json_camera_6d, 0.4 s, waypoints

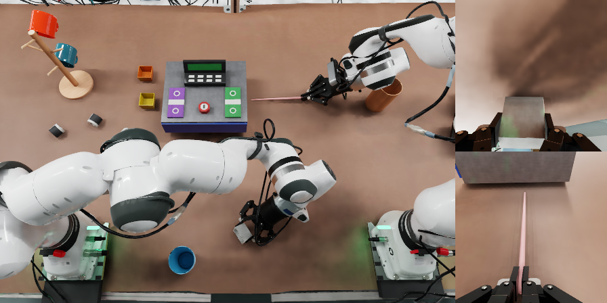R 299 -211 1157, -75 24 62, 0 -93 36, 7. L 51 266 972, -63 62 47, 54 78 -30, 53. Camera 1033, -1 -36 -93
{"right": {"position": [0.299, -0.211, 1.157], "rotation": [-0.664, -0.272, -0.696, 0.002, -0.932, 0.362], "gripper": 0.007}, "left": {"position": [0.051, 0.266, 0.972], "rotation": [0.554, -0.060, 0.830, 0.541, 0.784, -0.305], "gripper": 0.053}}

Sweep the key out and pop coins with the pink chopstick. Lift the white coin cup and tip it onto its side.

{"right": {"position": [0.300, -0.213, 1.157], "rotation": [-0.669, -0.269, -0.693, 0.001, -0.933, 0.360], "gripper": 0.000}, "left": {"position": [0.049, 0.266, 0.971], "rotation": [0.557, -0.062, 0.828, 0.539, 0.786, -0.303], "gripper": 0.013}}
